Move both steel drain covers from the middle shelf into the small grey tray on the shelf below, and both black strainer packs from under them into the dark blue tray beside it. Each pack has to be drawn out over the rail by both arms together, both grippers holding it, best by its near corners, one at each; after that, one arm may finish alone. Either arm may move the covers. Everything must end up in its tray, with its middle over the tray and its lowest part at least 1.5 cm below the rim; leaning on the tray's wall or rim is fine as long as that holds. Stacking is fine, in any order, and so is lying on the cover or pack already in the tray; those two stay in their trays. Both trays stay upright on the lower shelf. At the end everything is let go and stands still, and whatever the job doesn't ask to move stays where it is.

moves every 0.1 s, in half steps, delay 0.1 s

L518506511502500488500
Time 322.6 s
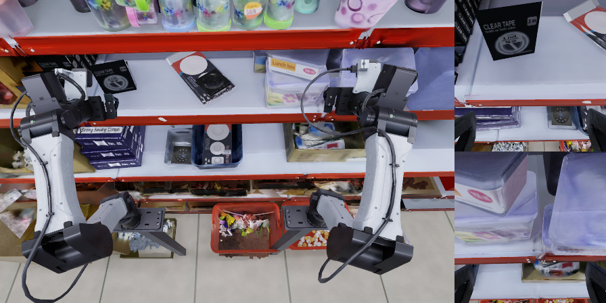C561 R576627375499555584600501501098 L400632377501561579600498500098

L536514525504500478500
L575526548504500454487
L601534562502500433487
L622546570493496415472
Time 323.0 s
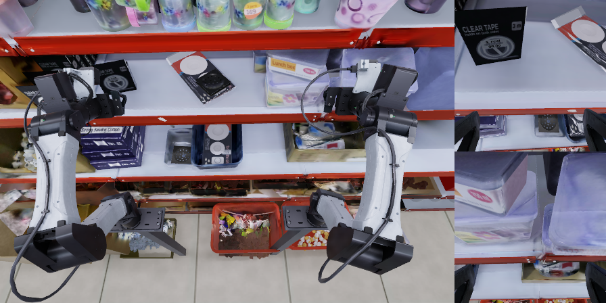C561 R576627375499555584600501501098 L408634383510557581599486497089

L634550570485496404477
L642550570475496400467
L647552567467498399477
L642550560461500402480
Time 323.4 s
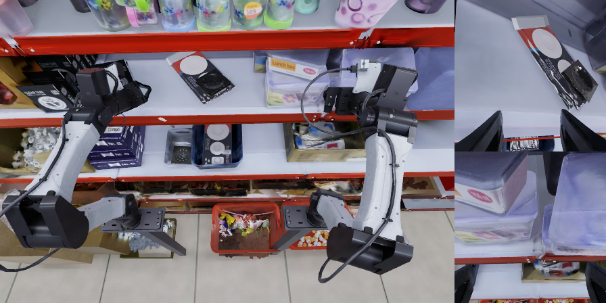C561 R576627375499555584600501501098 L430642397535550579583445497047

L637548551454500403490
L621540538451502412495
L609534527451504420500
L591524524459504436500
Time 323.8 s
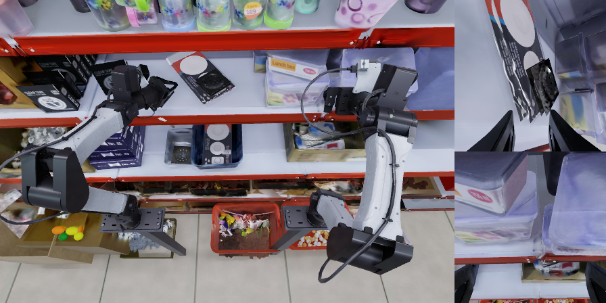C561 R576627375499555584600501501098 L449650407555543572555417509032

L583514527466506449500
L565502526480504466500
L552486527492504478500
L535470522500504486500
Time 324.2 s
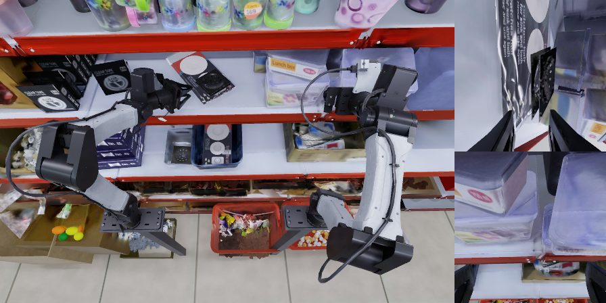C561 R576627375499555584600501501098 L462660410566541562530409528032

L521466518506504491500
L516466513507504493500
L514468511507504495500
L514470511509504495500
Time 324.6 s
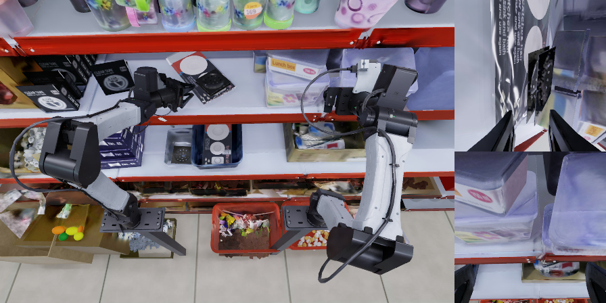C561 R576627375499555584600501501098 L463659411568541562527409530032

L514468511509504497500
L511476508507504497500
L507486505
hold
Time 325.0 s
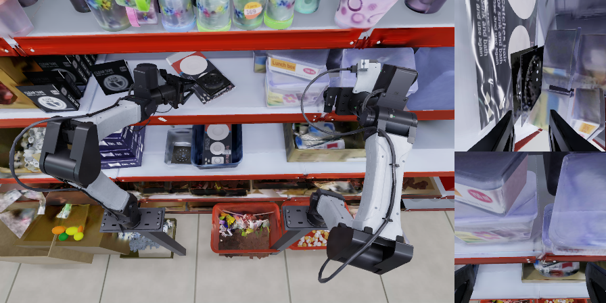C561 R576627375499555584600501501098 L465656413569537562526407527032

hold
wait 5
L504498503
L508496503500502502500
L513508506
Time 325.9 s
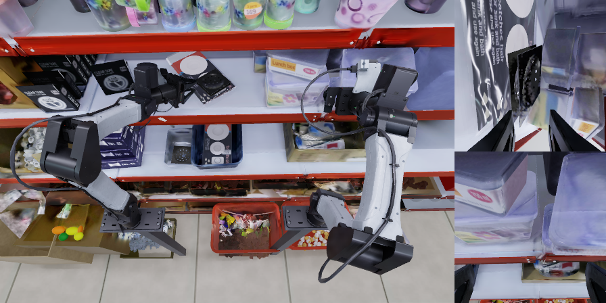C561 R576627375499555584600501501098 L466655413570537562526407526032

L513524506498504502500
L513538506497504504500
L513540506497504504500
L515530507499506504500
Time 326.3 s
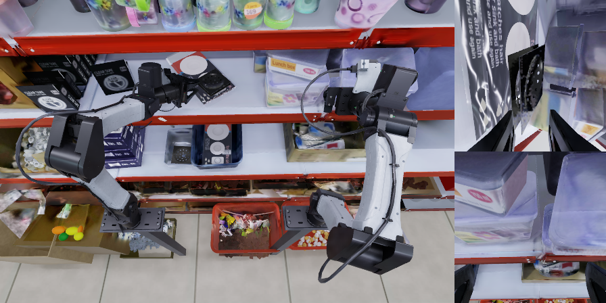C561 R576627375499555584600501501098 L468658415571537560526407527032

L513524504499506504500
L517514509
L520506514
L522504516
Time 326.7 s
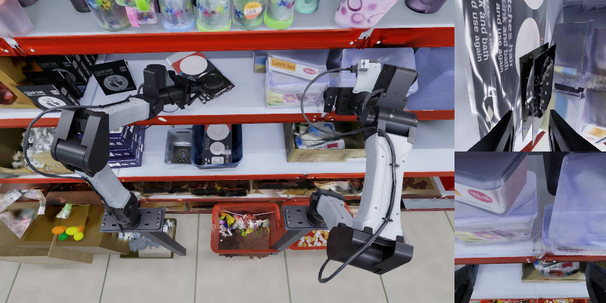C561 R576627375499555584600501501098 L471662416572539558528408527032

L519506518
L513506517
L510504514
L504504511
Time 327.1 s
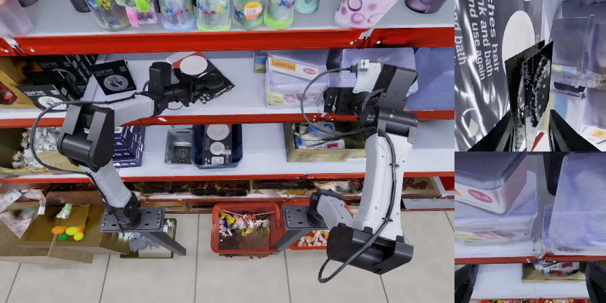C561 R576627375499555584600501501098 L475662418573538557528408526032

L501504508
L497506506498496502494
L493508505498496502494
L493506503498496502472
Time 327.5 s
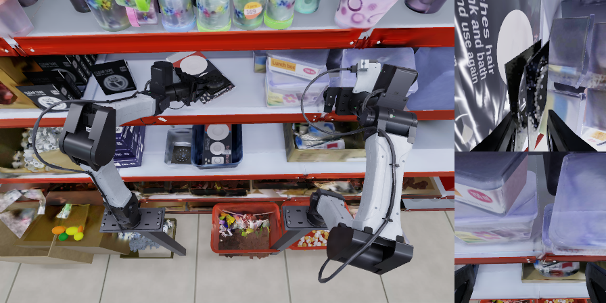C561 R576627375499555584600501501098 L476662419573538557529408525028

L493506503498496502474
L492500501498496502493
L492494501498496502495
L488478498500496498495
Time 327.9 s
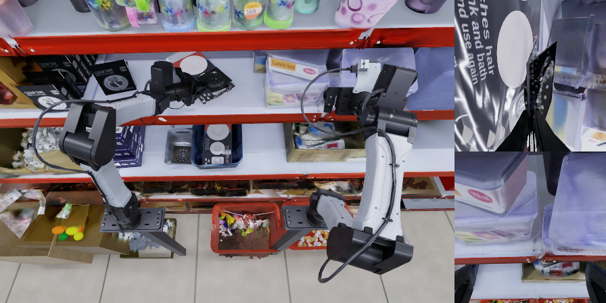C561 R576627375499555584600501501098 L476662419573538557529408525007

L485464493503496496495
L474446485508496491494
L468426476510498488494
L470436476510498490494
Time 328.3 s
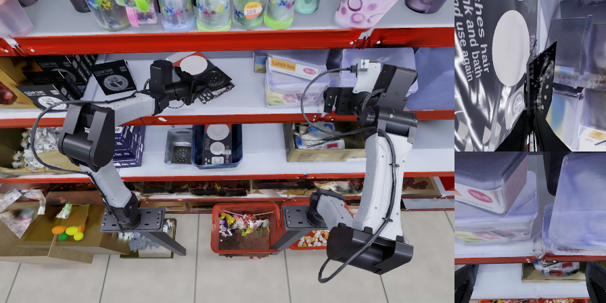C561 R576627375499555584600501501098 L475659419573537557527407525007

L475462479505498493494
L485492483
L487506483
L486502485
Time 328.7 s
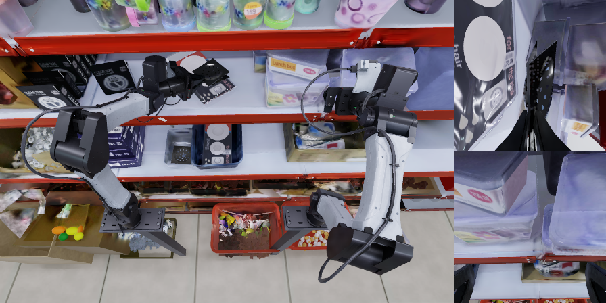C561 R576627375499555584600501501098 L473652418574532559524405521008

L486502485
L488496490
L493492495
L497492495
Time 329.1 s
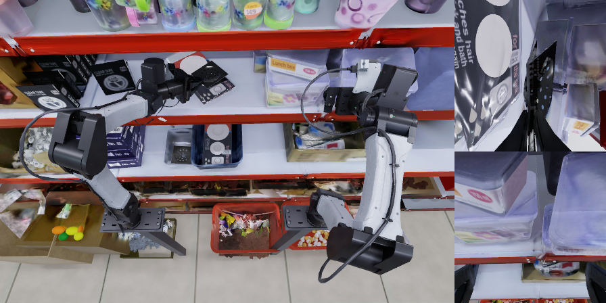C561 R576627375499555584600501501098 L472653417574533559524406522008

hold
hold
hold
hold
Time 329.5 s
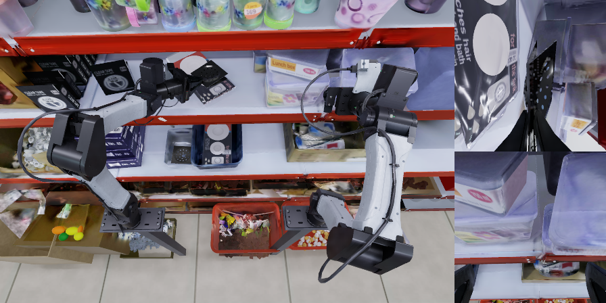C561 R576627375499555584600501501098 L472652416574532559523405522008

hold
L493498481
L487494459
L488486417
L494480387
L504486361
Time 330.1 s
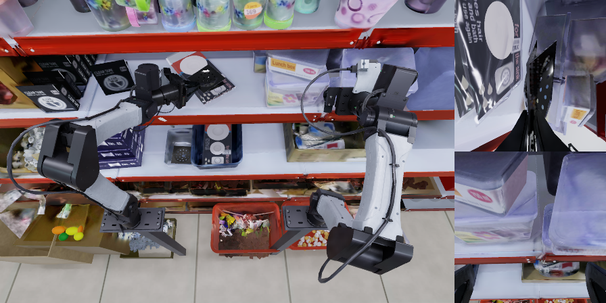C561 R576627375499555584600501501098 L469651407574531559523405522008

L516494351
L516516351
L511534356495492503494
L502570376493488507494
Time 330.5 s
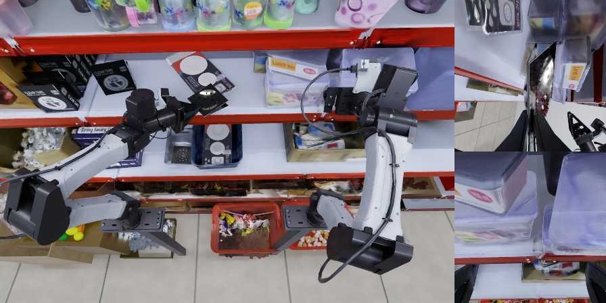C561 R576627375499555584600501501098 L472649378577529556523404519008

L494598395492484509494
L477634437487474514494
L465654467485466516494
L443658512482452521494
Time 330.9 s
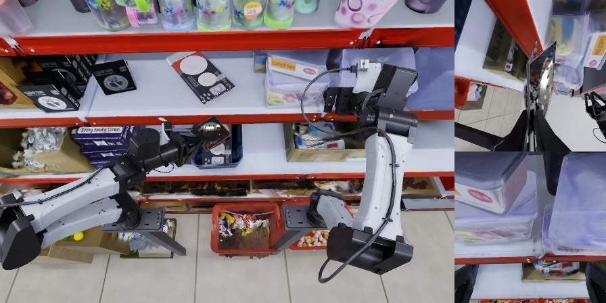C561 R576627375499555584600501501098 L473664358576533556525406522008

L429660536477442524494
L415646566473434526494
L403642580469428525494
L393624597472426519494
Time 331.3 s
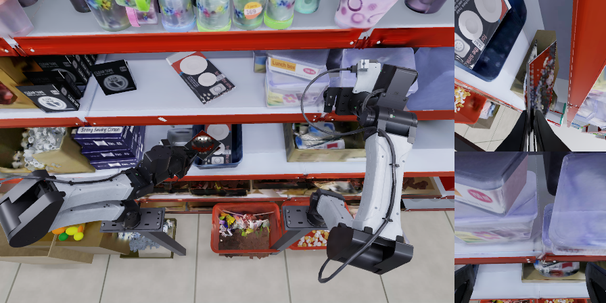C561 R576627375499555584600501501098 L463688363556547568527412539008

L390610602477426516494
L396596607481430513494
L408576618488436508494
L426566607495448505494
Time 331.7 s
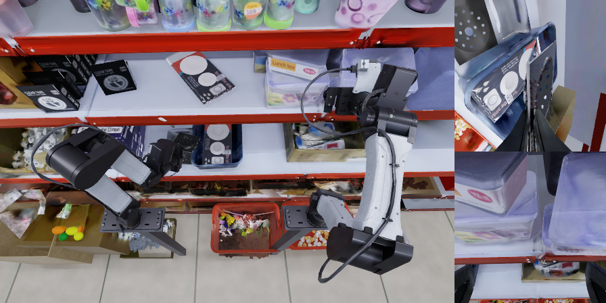C561 R576627375499555584600501501098 L448706376526561575516420558008

L438566588497458506494
L459558558497472506494
L473550538499482506494
L484536524499488504494
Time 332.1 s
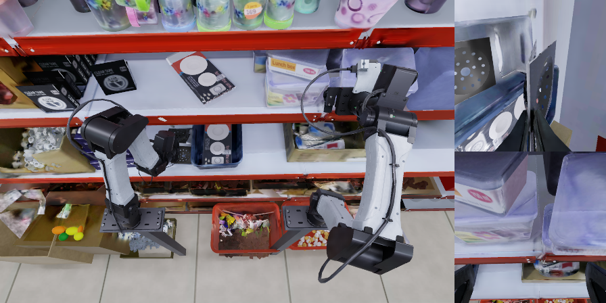C561 R576627375499555584600501501098 L437716391508562578502422562008

L487532516499490506494
L490522512499492506494
L492516511499494506494
L492514509499494506494
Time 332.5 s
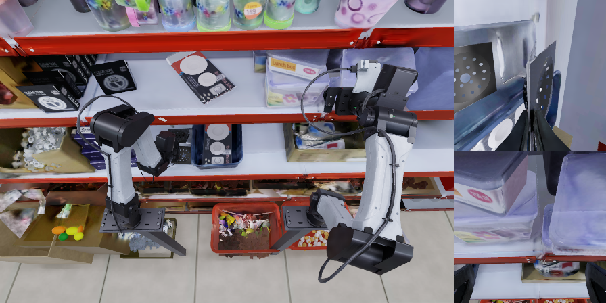C561 R576627375499555584600501501098 L437719393506562578501422563008

L492512509499494506494
L490514508499494506494
L490514508499494506494
L491512505499496506494
L493506503
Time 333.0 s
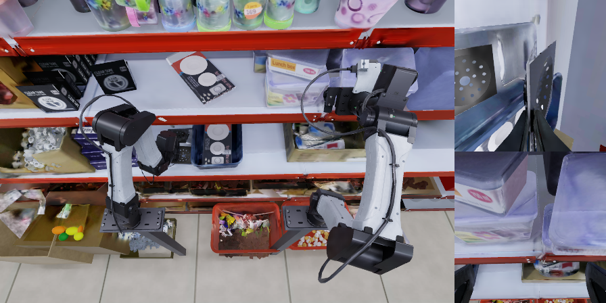C561 R576627375499555584600501501098 L436720393505563578501422563008

L497502504
hold
hold
hold
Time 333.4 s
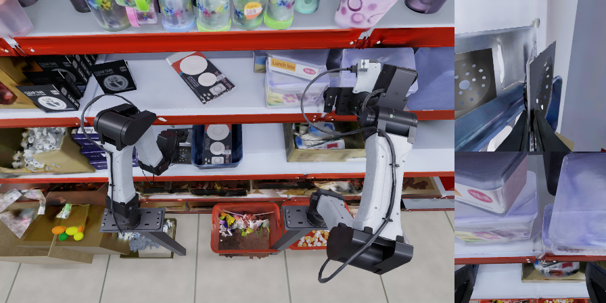C561 R576627375499555584600501501098 L436721394503562578501422562008

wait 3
L505510493502496500494
L513520486504490499494
L508550491504490499494
L507572497504494499494
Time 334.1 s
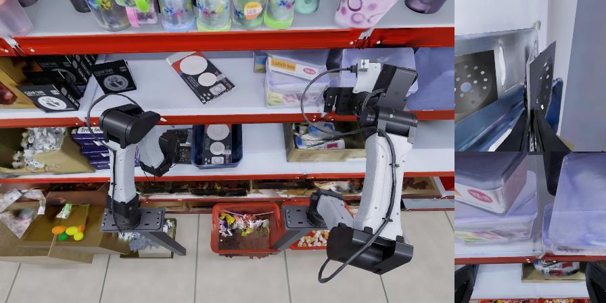C561 R576627375499555584600501501098 L435722394501561579501421561008

L500588502502494500494
L500588500502496500494
L502568500
L502550498504500499494
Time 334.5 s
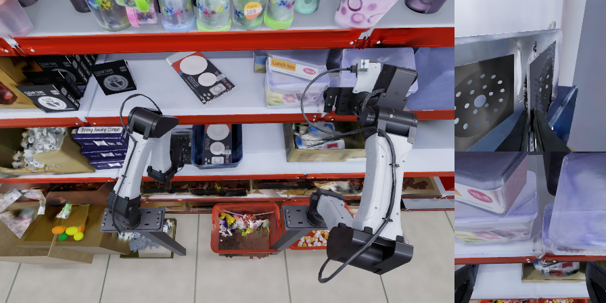C561 R576627375499555584600501501098 L436737395499558581499419558008

L502526498
L503516494
L503506494498500502514
L505500497500502500514
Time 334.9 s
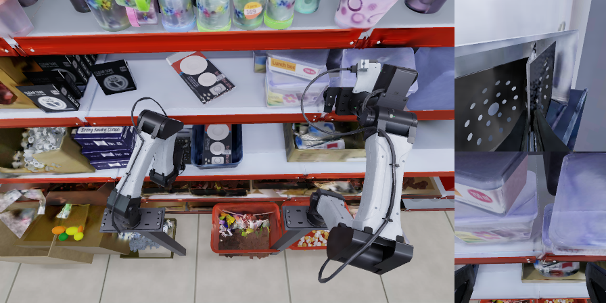C561 R576627375499555584600501501098 L436742395499557582498418557007

L503500494498502500510
L505500493
L505502493
L503500494
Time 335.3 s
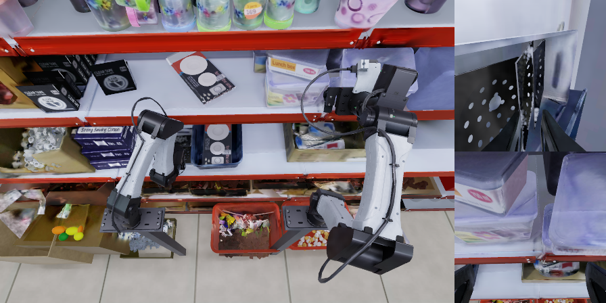C561 R576627375499555584600501501098 L436742395498556583498417556020

L503492484494502501500
L504484476490502500500
L508460469492500497500
L511442470495500493500
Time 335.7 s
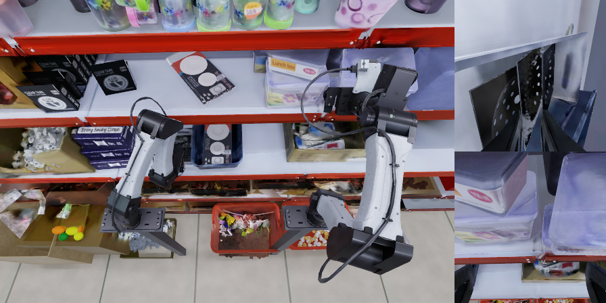C561 R576627375499555584600501501098 L435743391498562579501421562020

L510456479499498494500
L505472495501496494500
L502488500
L500488500
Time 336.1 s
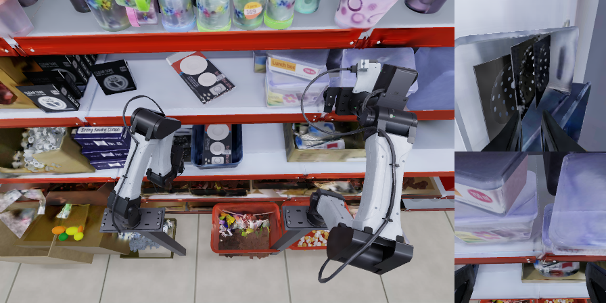C561 R576627375499555584600501501098 L436738388499564577500423564020

L502486502
L502486502
L502490502
L500496500
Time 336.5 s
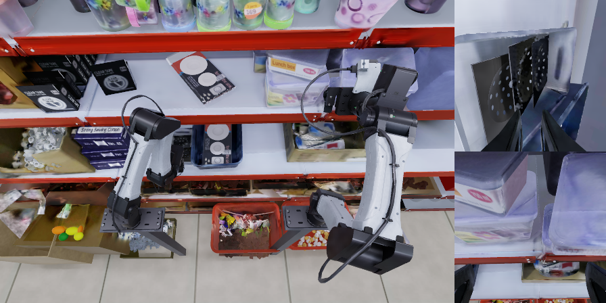C561 R576627375499555584600501501098 L436737388499563578498422563020

hold
hold
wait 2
R483502503501492492500 L509482495500506500500
R464504506505482485500 L517464493500510502500
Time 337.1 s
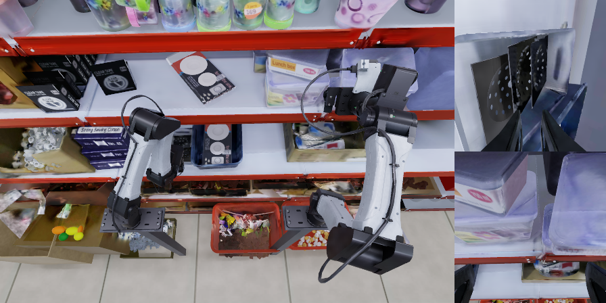C561 R576627375499555584600501501098 L436736388498563578498422563020

R431510512509466471500 L537430488503518505500
R408516516511456459500 L551406485505526505500
R387516519516448446492 L558386482509534508505
R382516524517448438492 L558378482511538508505
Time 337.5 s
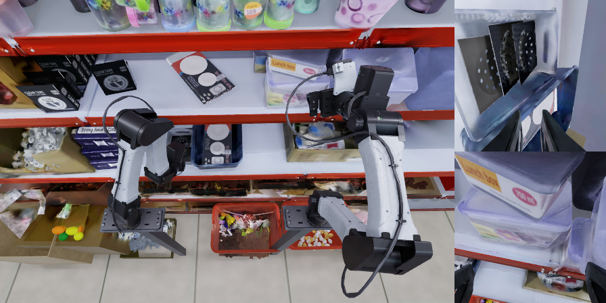C561 R561629378486552585596487524096 L442724385504563577505423563021

R378520533520450432487 L560372482513544508506
R379520542525452429490 L562370483513548506500
R380536558525460427485 L562364485517552507506
R383540565529464428490 L563358487517554507505
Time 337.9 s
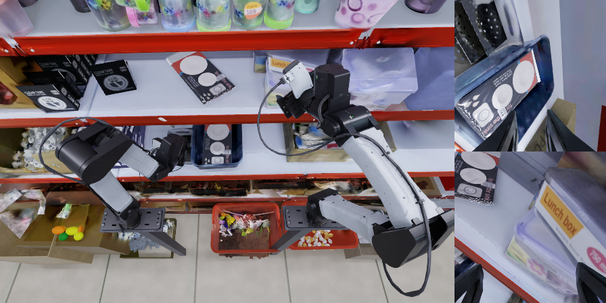C561 R536629383471545585574454549079 L449702382517560578520420556028

R387542575533472429486 L563346499519552505508
R392544580535478429490 L567328514522550500506
R401546590537484429484 L557326534520546500508
R407540601537488429489 L544330548516544501506
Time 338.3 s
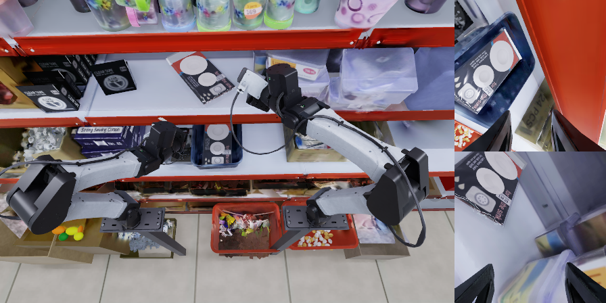C561 R513638397469540586544425550060 L456679380533556576534418545038

R419532614537488431487 L525364588512540502505
R425528623535486431492 L516392617512540502500
R453540626523474429500 L511454634505540505500
R476550626513464429500 L510498636503540507500
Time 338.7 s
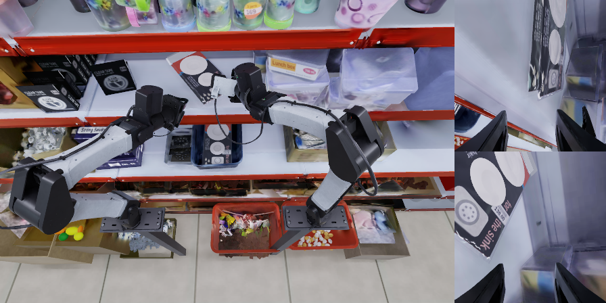C561 R498649416474536589510409540045 L457658396542552574540416536044

R503546608503458440500 L513522622503538505500
R511542589495452448500 L515524612506534503500
R502532557494454462500 L517518588506528501500
R493524537494458475500 L517514574508524499500
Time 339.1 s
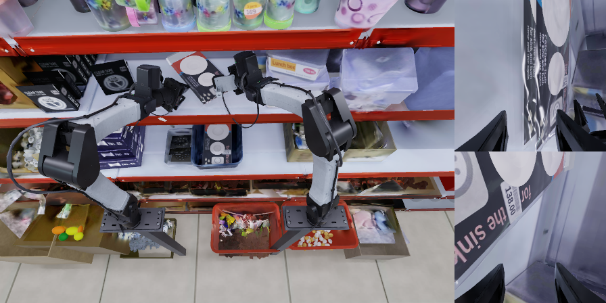C561 R501660433472548583474413541045 L456664415549556567547418534044

R483520517497468485500 L517510552508518499500
R480516509499476492500 L515508539506514499500
R485506505500486498500 L511500528506510499500
R489500506500492500500 L508494526507508497500
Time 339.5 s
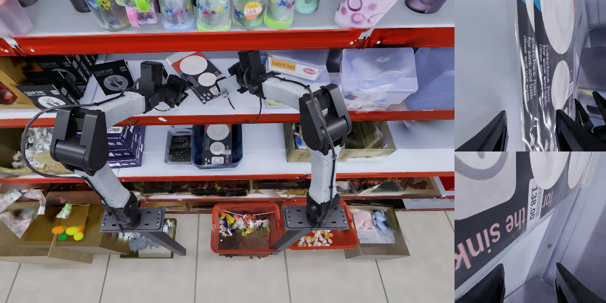C561 R500664435465553577460417539045 L458667421553556564549418530044

R492496509 L504492523507506497500
R494496509 L504492521504506499500
R496496509 L502494521504506499500
R496496509 L502494521504504499500
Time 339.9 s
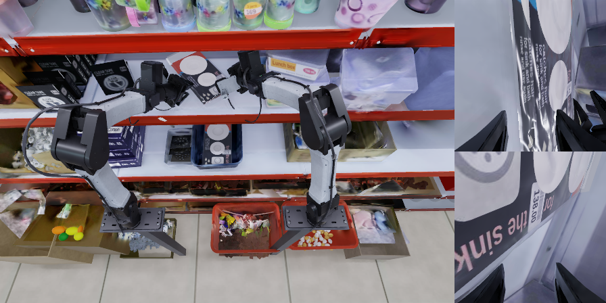C561 R499664435464553577459417538045 L459667421554554564549418529044

R499498508 L502500514
R499500504 L503500509
L501496506
L499496504
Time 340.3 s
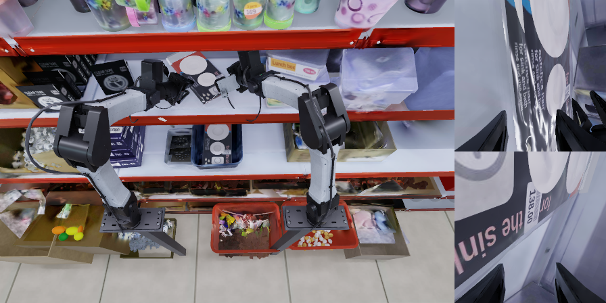C561 R499664436463553576459417538045 L459667423555554564549417527044

hold
hold
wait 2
R493510495 L503506505
R484520487 L506512509
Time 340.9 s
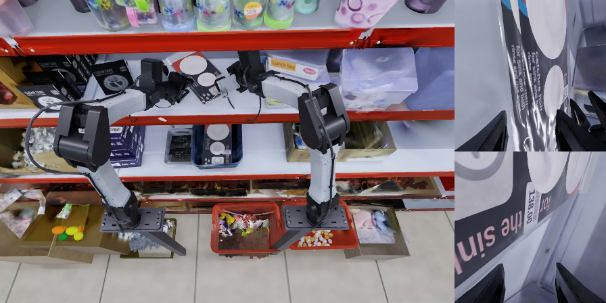C561 R499664436463553576459417538045 L459666424555553564549417526044

R465528478 L520514516
R451538467498498498500 L531514520498502500500
R440540451491486494500 L507506542500506500500
R441540441485476493500 L484500558500512500500
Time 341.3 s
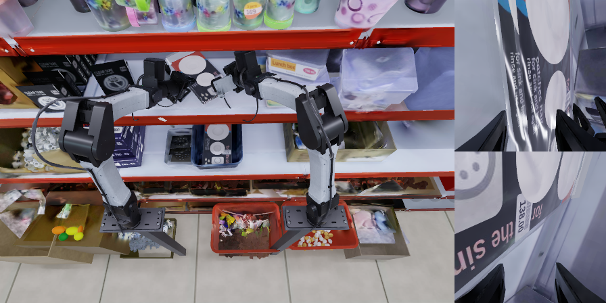C561 R494663435461550577459415534045 L460668428555553564549417526044

R437540440481466491500 L476502567498518500500
R422538433482456489500 L473500572500520500500
R411532440484452489500 L489500565502520500500
R411522450487452492500 L500500557502522500500
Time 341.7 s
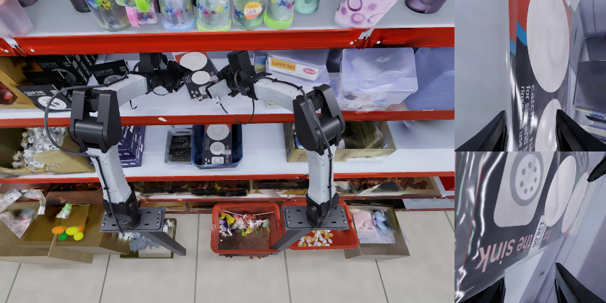C561 R487665429454557568451420534044 L455668441559554561550417524044

R452522461491464496500 L492498533500516498500
R488520465494476499500 L479498513500512498500
R509518471494486499500 L476496498498508498500
R517516471494490497500 L476494498
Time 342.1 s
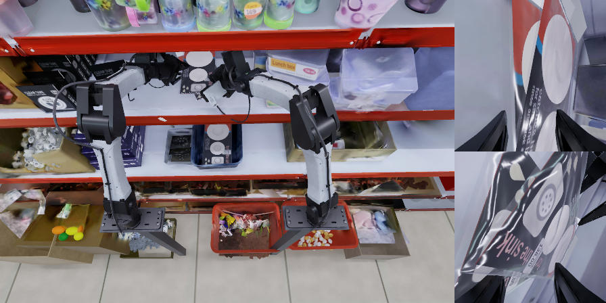C561 R480665426445559559445421528044 L452668448562553558552417521044

R517516473494494497500 L489500496
R515516474494496497500 L499504496
R512516478495498495500 L505506495
R512516480495498495500 L505506495
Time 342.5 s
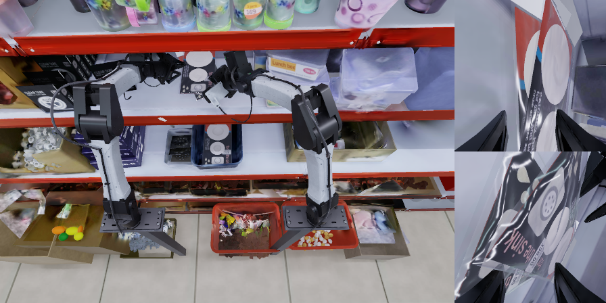C561 R481665425443559557445421527044 L449667448563552557551416520044

R512516480495498495500 L505508495
R512516480494500497500 L505508495
R509516483 L503508496
R506514489 L503504496
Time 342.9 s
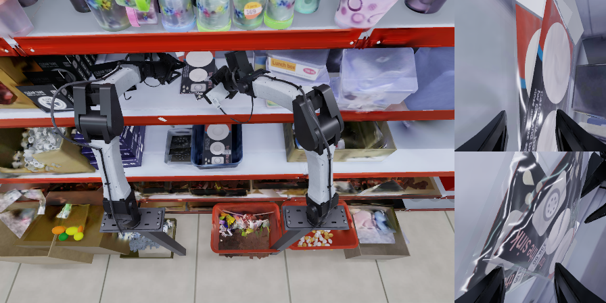C561 R482665423443560557444421527044 L450667448564553556551417520044

R503514494 L502502498
R503514496
R503512496
R503512496
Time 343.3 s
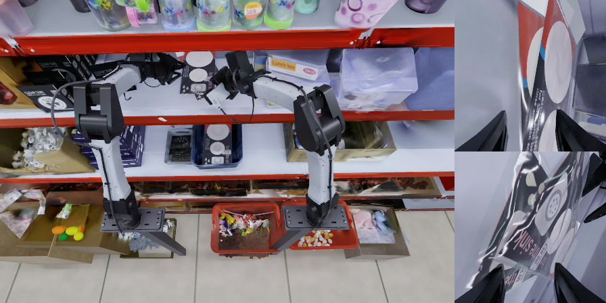C561 R482665423443560556444422527044 L450668448564553556551417520044

R500512498
R500512500
R500512500
R500510500
R500510500
R500510500
R500510500
R500510500
R500510500
R500510500
R500508500
R500510500
R500508500
R502498500 L497496491500498498500
R502486502500502502500 L495492485501494496500
R505484507501504508500 L486486463500488490500
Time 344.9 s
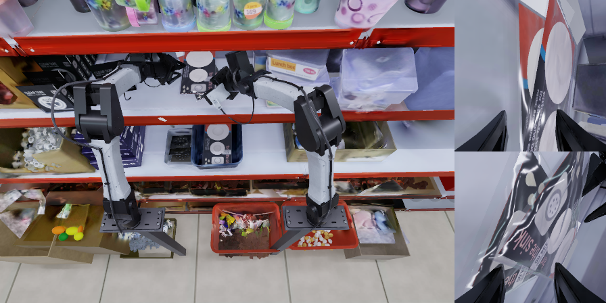C561 R482665422443560556444422527044 L450668448564553556551417520044

R508482512500508512500 L480480440495482483500
R512484514501510516500 L470472416494476477500
R515484519503514519500 L463472408495470473500
R517484519502516521500 L463478408492470474500
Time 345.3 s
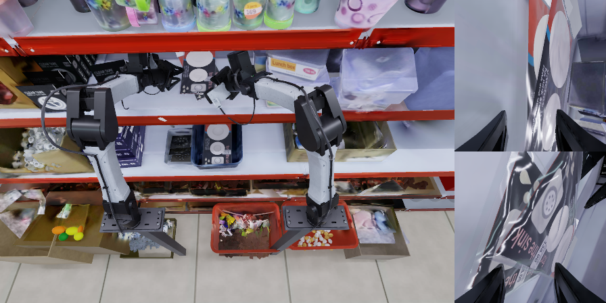C561 R483665423441557557450418529044 L448667439564547561544413522044

R519486520500516520500 L468486415492470474500
R520486522501516518500 L481496436494474479500
R522488522501516516500 L490508452493476483500
R523490520502516513500 L497510471494482489500
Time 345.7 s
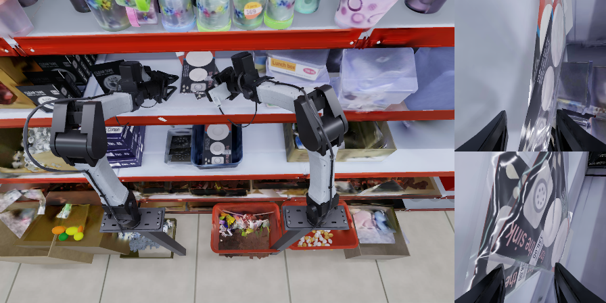C561 R483665425437550560462413532044 L445666428562540567531409527044

R521492518503514509500 L501508484493486493500
R520492516502512502500 L504498489497490495500
R520492514502510500500 L502494488501492496500
R520492516502510498500 L496496489500494498500
